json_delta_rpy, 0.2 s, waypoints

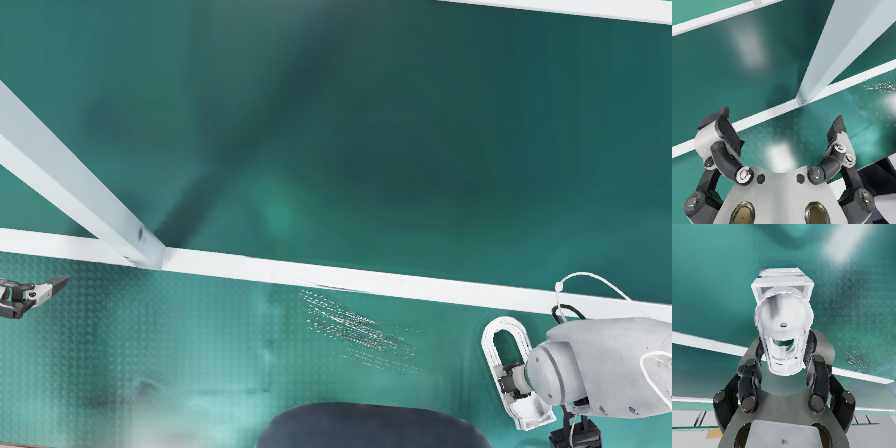R 276 -254 63, -2 3 -100, -42 91 4, 60. L 346 455 251, 74 -29 -61, -36 -93 1, 121. Camera 182 20 1312, 23 3 -97, 12 -99 0

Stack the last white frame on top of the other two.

{"right": {"position": {"x": 0.1, "y": -0.3, "z": -7.7}, "rotation": {"roll": 0.1, "pitch": -0.1, "yaw": -0.1}, "grip": 0.15}}
